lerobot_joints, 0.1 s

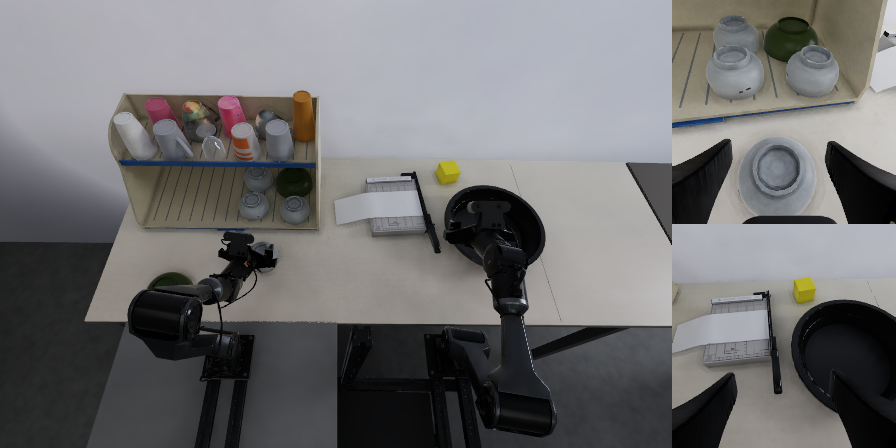R joints -7 50 -44 9 40 -11, 261 -322 281, 76 -2 -65, -2 -100 0, 80. L joints -7 79 -9 5 -31 -3, 290 245 110, 80 -16 -57, -20 -98 0, 80. Camera -181 33 1017, 52 -2 -86, -1 -100 2
{"right_j1.pos": -6.8, "right_j2.pos": 49.9, "right_j3.pos": -44.1, "right_j4.pos": 8.7, "right_j5.pos": 40.0, "right_j6.pos": -11.3, "right_grip.pos": 80, "left_j1.pos": -6.8, "left_j2.pos": 78.7, "left_j3.pos": -8.9, "left_j4.pos": 5.0, "left_j5.pos": -30.9, "left_j6.pos": -2.5, "left_grip.pos": 80}

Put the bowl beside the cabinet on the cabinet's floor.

{"right_j1.pos": -6.8, "right_j2.pos": 49.9, "right_j3.pos": -44.1, "right_j4.pos": 8.7, "right_j5.pos": 40.0, "right_j6.pos": -11.3, "right_grip.pos": 81, "left_j1.pos": -8.0, "left_j2.pos": 89.9, "left_j3.pos": -6.9, "left_j4.pos": 1.8, "left_j5.pos": -44.5, "left_j6.pos": 0.0, "left_grip.pos": 80}
